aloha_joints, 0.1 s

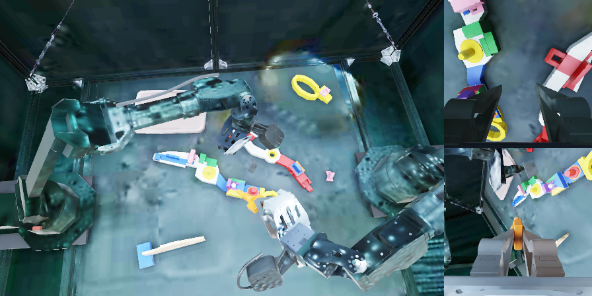R joints 32 3 10 -53 74 12, -72 -51 241, 58 52 -63, -55 -33 -77, 10. L joints 19 41 -30 -11 85 54, 125 -28 73, -21 5 -98, 80 -57 -20, 46. Camera -168 27 795, 37 -3 -93, -9 -100 -1
[0.331, 0.721, -0.521, -0.188, 1.482, 0.941, 0.83, 0.554, 0.047, 0.169, -0.923, 1.295, 0.202, 0.18]

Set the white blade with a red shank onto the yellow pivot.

[0.254, 0.661, -0.385, -0.020, 1.301, 1.198, 0.84, 0.551, 0.069, 0.158, -0.927, 1.297, 0.203, 0.00]
